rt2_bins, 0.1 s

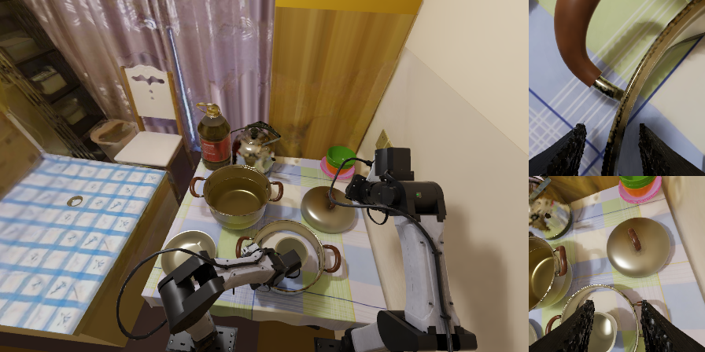R 345 -189 376, 66 7 -75, -19 -95 -26, 41. L 213 91 42, 38 32 -87, 64 -77 0, 46. Camera -99 53 870, 69 4 -72, 9 -100 3

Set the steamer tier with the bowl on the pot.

0 128 128 128 128 128 128 143 128 128 128 128 128 128 140
